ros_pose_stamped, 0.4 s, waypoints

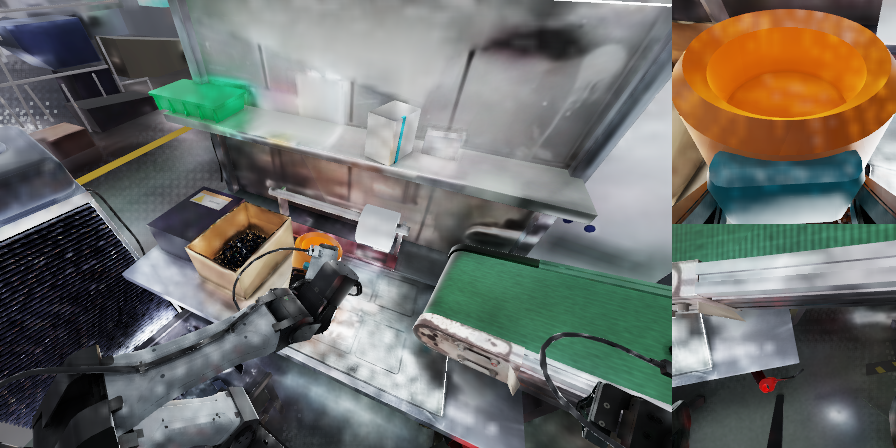R 281 -270 311, 46 1 -89, 1 -100 -1, 98. L 316 258 199, 68 53 -51, 50 -84 -22, 63. Camera 26 11 731, 61 39 -69, 55 -84 1
right_pose: {position: {x: 0.2814, y: -0.2700, z: 0.3110}, orientation: {x: -0.971, y: -0.003, z: -0.238, w: 0.005}}
right_gripper: {position: 0.0982}
left_pose: {position: {x: 0.3164, y: 0.2581, z: 0.1993}, orientation: {x: -0.850, y: -0.179, z: -0.444, w: 0.220}}
left_gripper: {position: 0.0628}

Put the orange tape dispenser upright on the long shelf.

left_pose: {position: {x: 0.3301, y: 0.2690, z: 0.2942}, orientation: {x: -0.830, y: -0.175, z: -0.500, w: 0.178}}
left_gripper: {position: 0.0212}
